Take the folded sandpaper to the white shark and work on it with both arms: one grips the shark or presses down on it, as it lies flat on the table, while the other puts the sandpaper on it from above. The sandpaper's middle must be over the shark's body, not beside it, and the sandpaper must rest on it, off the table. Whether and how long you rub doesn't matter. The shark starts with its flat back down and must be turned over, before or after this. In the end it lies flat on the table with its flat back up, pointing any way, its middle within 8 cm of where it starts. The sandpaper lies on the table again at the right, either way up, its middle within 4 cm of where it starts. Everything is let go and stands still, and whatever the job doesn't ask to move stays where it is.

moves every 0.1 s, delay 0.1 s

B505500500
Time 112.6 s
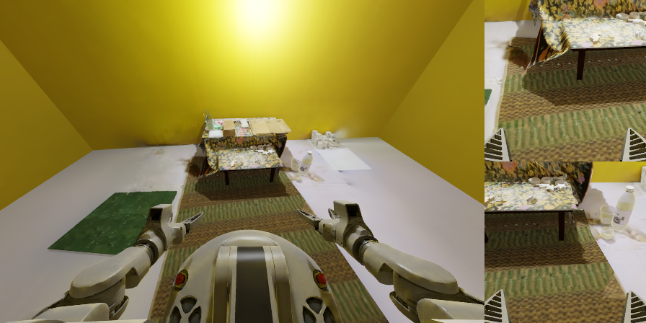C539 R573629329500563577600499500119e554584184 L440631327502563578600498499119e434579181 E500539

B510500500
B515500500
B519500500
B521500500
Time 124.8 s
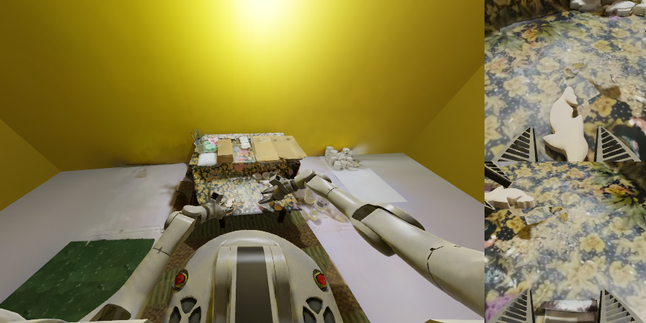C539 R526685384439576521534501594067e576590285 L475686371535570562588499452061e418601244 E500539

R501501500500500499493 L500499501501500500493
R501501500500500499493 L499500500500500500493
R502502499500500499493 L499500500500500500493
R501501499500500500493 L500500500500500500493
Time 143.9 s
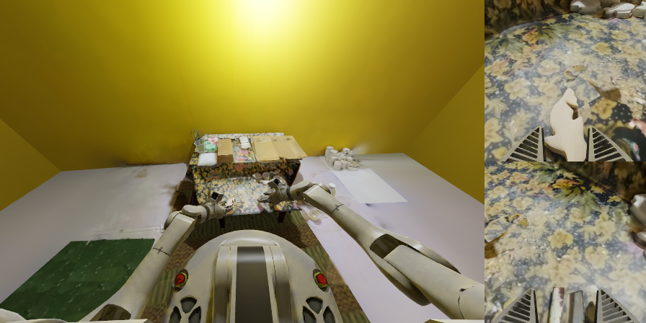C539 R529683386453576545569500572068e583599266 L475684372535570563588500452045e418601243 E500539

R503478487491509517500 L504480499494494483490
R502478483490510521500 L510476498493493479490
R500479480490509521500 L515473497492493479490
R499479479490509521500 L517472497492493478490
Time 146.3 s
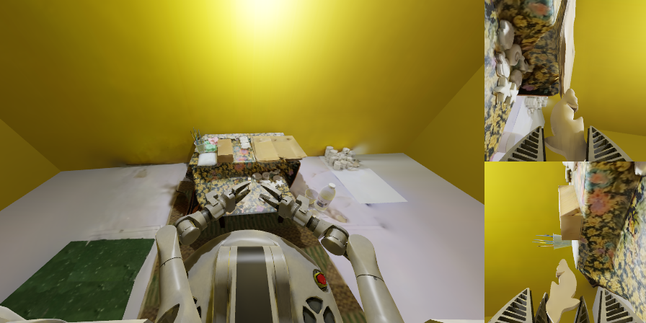C539 R521638363429506570500600492069e558607234 L505637368571511570500401516045e457606235 E500539

R497494501
R497496500
R498497500
hold
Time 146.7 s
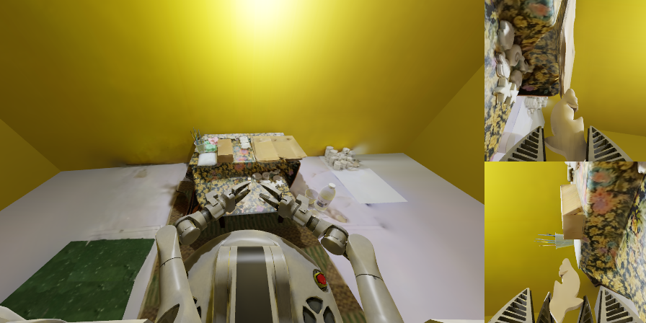C539 R520637363429505570499600493069e558607235 L505637368571511570500401516045e457606235 E500539

hold
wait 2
R488501512501501500484
R475502525501501500484
R472503530501501500492
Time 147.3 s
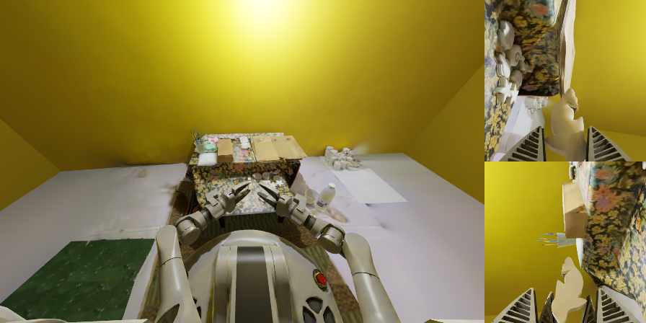C539 R515637367429503570498600494051e556607237 L505637368571511570500401516045e456606235 E500539

R475503530 Le487501494
R483503522 Le483502493
R490501515501501499500 L496505498
R497502507501501499472
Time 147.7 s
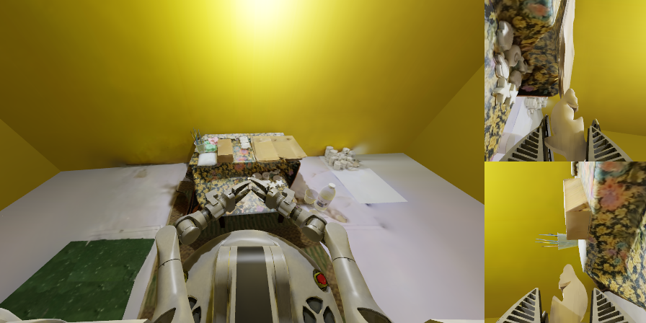C539 R507637375429502570498600495051e552606243 L505638369570512570500401516045e454607234 E500539

R500503503501501499472 L502498499
R501500501501501500486 L502500499
R501500501500500500489
R501501500500500500489 L501501498
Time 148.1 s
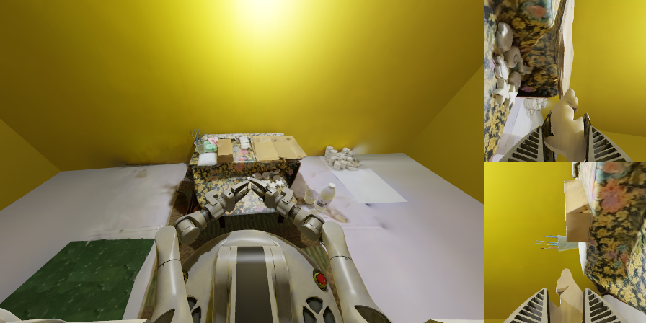C539 R507638376429502571498600495035e552606244 L505637369570511570500401516045e453607234 E500539

R501501500500500500489 L501501499
L501500499499500500525
L501500499499500500525
L501499500500500499518e495500498
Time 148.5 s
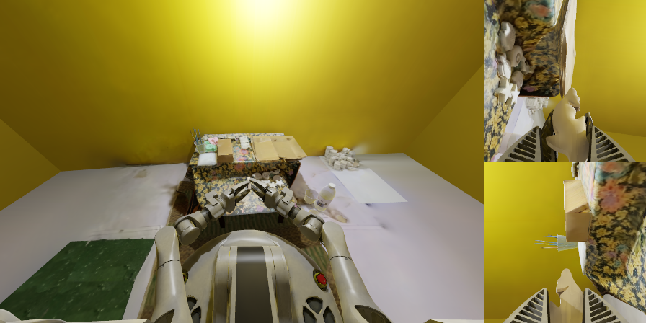C539 R507638376429502571498600495035e552606244 L506638368571513570501402517065e453607233 E500539

L499497502e494500499
L497501501
L498499501
L500498501
